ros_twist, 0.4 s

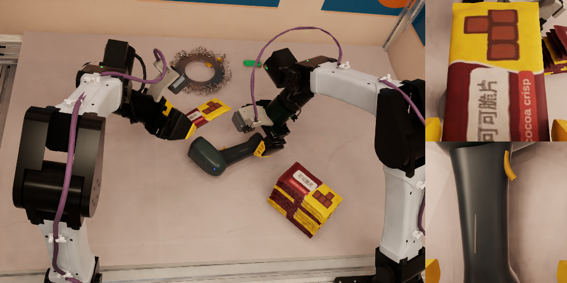R 365 -71 58, -8 45 -89, 93 36 10, 70. L 329 104 169, 7 -86 -51, -83 -33 45, 66. Camera -239 205 887, 58 -18 -80, -10 -98 14

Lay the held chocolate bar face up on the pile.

right_twist: {linear: {x: -0.014, y: -0.031, z: 0.130}, angular: {x: 0.33, y: 0.18, z: -0.25}}
right_gripper: {position: 0.093}
left_twist: {linear: {x: 0.000, y: -0.041, z: -0.017}, angular: {x: 0.22, y: -0.33, z: -0.28}}
left_gripper: {position: 0.025}
